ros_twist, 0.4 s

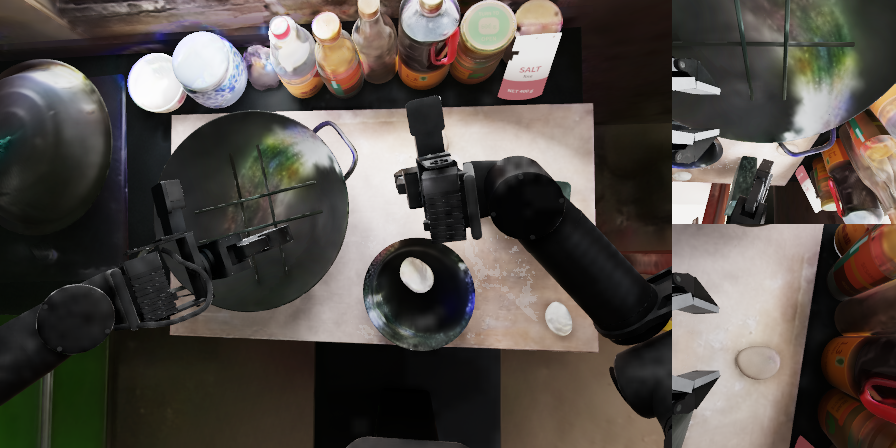R 405 -27 100, 33 6 -94, 18 -98 0, 57. L 294 210 163, 32 -63 -71, 12 -71 69, 35. Camera 280 12 871, 5 14 -99, 1 -99 -14

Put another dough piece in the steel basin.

right_twist: {linear: {x: 0.116, y: -0.021, z: -0.026}, angular: {x: -0.04, y: -0.01, z: -0.35}}
right_gripper: {position: 0.062}
left_twist: {linear: {x: 0.000, y: 0.000, z: 0.000}, angular: {x: 0.00, y: 0.00, z: 0.00}}
left_gripper: {position: 0.035}
